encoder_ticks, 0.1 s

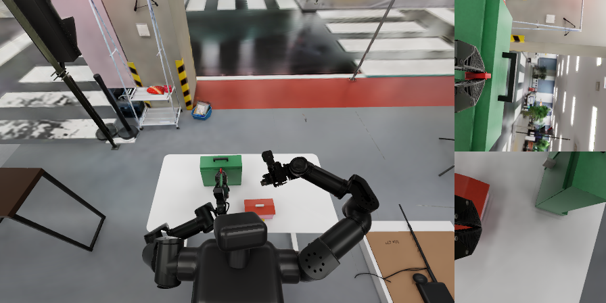R joints -97 -57 89 -112 -152 50 -68, 441 -162 263, 32 11 -94, 31 -95 0, 0. L joints -24 35 -62 -111 35 -7 65, 533 89 233, 100 5 0, 5 -99 10, 7. Camera -114 14 1263, 62 3 -79, 2 -100 -2
940,1404,3064,773,313,2612,1280,0,1770,2449,1339,786,2441,1974,2787,7

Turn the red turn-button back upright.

940,1404,3064,773,313,2612,1280,0,1749,2460,1324,769,2431,2041,2805,3
